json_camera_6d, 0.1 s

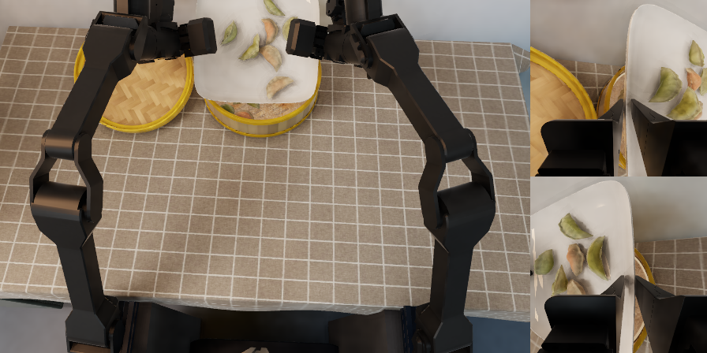R 102 -268 820, -38 -32 87, 91 4 42, 8. L -142 -274 827, 47 -29 83, 87 3 -48, 7. Camera 801, 1 -38 -93
{"right": {"position": [0.102, -0.268, 0.820], "rotation": [0.168, -0.947, -0.275, 0.908, 0.040, 0.416], "gripper": 0.008}, "left": {"position": [-0.142, -0.274, 0.827], "rotation": [-0.117, -0.957, -0.264, 0.874, 0.027, -0.485], "gripper": 0.007}}

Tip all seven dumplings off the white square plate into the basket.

{"right": {"position": [0.101, -0.282, 0.821], "rotation": [0.156, -0.935, -0.319, 0.911, 0.011, 0.412], "gripper": 0.000}, "left": {"position": [-0.145, -0.289, 0.827], "rotation": [-0.130, -0.941, -0.312, 0.872, 0.042, -0.488], "gripper": 0.000}}
